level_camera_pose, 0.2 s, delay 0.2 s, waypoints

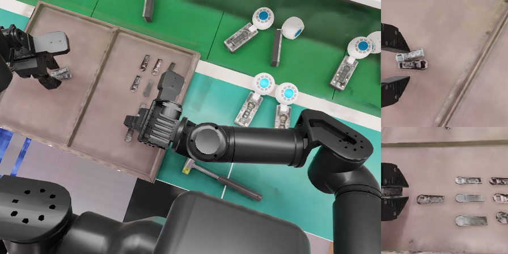R -167 809 152, -48 86 17, 81 50 -29, 15. L -412 820 305, -6 99 10, 18 11 -98, 40. Camera 862, -1 98 18, 100 1 0
R458702288452586517581550471015 L397705326494599510518511402040

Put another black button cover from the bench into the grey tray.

R459708288453587517582550471008 L394710326493599511518512402026
